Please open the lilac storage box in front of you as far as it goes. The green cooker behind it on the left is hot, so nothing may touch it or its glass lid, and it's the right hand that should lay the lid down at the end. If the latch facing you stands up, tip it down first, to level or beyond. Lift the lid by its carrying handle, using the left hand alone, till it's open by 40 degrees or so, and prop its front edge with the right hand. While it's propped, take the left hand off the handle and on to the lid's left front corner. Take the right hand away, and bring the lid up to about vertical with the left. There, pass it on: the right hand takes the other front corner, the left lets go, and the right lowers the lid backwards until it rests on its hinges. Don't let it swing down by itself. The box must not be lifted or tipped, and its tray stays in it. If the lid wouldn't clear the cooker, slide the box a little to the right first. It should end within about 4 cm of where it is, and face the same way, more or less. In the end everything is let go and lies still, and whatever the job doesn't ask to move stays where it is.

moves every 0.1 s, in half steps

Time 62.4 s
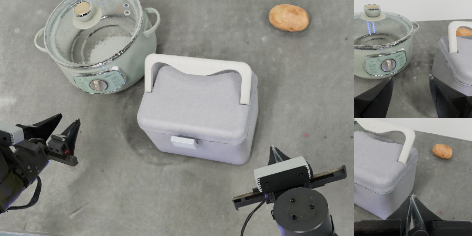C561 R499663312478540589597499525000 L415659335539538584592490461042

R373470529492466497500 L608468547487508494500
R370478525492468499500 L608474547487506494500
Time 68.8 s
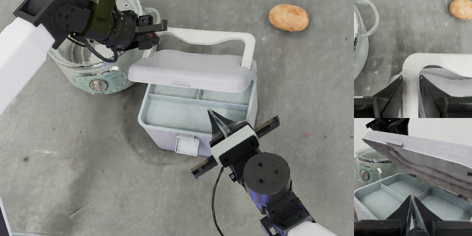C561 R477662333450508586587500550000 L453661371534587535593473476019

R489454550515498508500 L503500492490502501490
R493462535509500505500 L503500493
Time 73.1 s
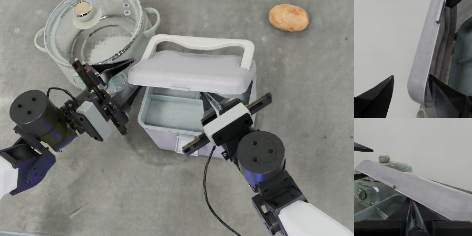C561 R475654338450502586586500550000 L450649350577508563521590463033

L498502512498494500477
L495502509498494500494
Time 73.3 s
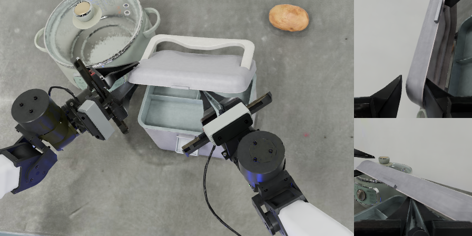C561 R475653338450501586586500550000 L451649350577508563521591463022

L493502509
L493504509
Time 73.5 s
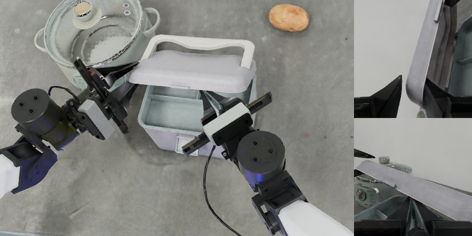C561 R475653338450501586586500550000 L451649350577508563521591463022

L493502507
L493502507498496500506
L493502507
L495504507
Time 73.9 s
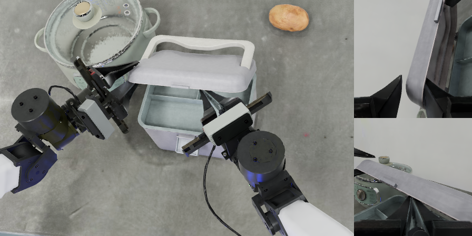C561 R475653338450501586586500550000 L451649350577508563521590463022

L495504507
L495502507
L495504505
L495504505
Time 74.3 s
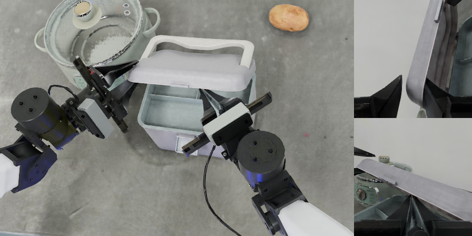C561 R475654338450501586586500550000 L450649351577508564522590463022

L496504503
L498504502
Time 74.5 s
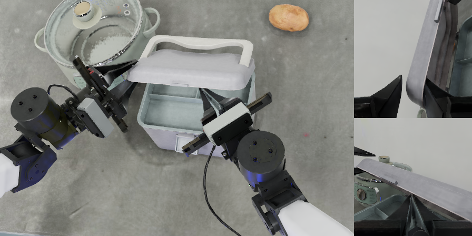C561 R475654338450501586586500550000 L450649351576508564522590463022

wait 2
R507502491500498500507
R514506482
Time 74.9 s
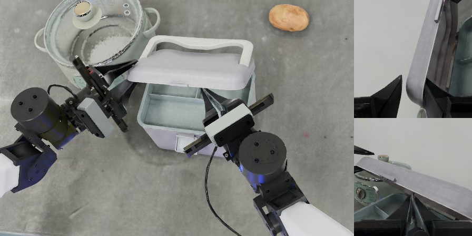C561 R476654338450502587587500550000 L450649351576508564522590463022

R534506469500496500500
R550504458502492502500
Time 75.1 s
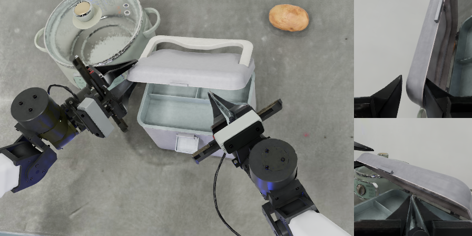C561 R480655334450502586586500550000 L450649351576508564522590463022

R568498468502484502500 L501498504496498503500
R578492480502476502500 L501496508490498503500
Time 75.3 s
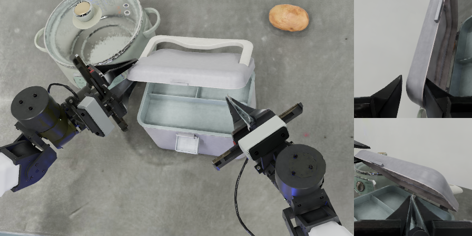C561 R488655332447501585585499553000 L450648352576509565522590462022

R578482505501468504540 L505488519477500505500
R574478522499462504540 L510482527467502507500
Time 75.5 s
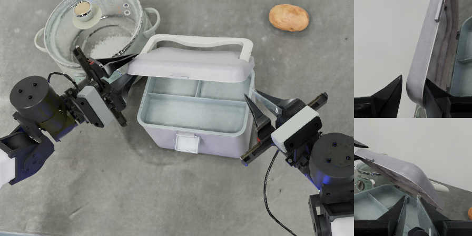C561 R497653334440500580580500560022 L450647355575515565521587456022

R560472548501460504540 L513480536455502511500
R546470564500460502523 L520478542447504512500
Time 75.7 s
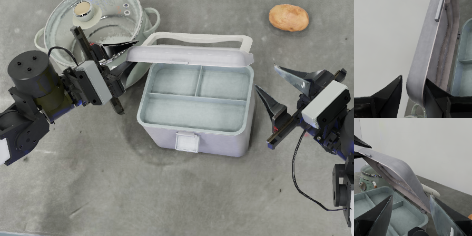C561 R503650340431499572572501569048 L451644360573527563518581444021

R531470574500462502510 L522484541443506512500
R523474577498464502500 L524490539443508510500
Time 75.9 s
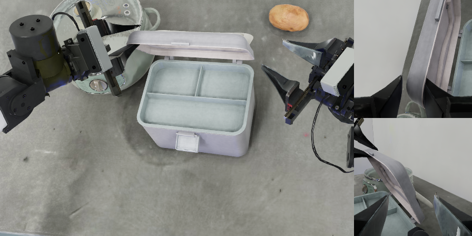C561 R507647348423498564564500577054 L452642366571541558516571431021

R514482569497470505500 L523496533445508510500
R509486559497476505500 L524500529449508510500
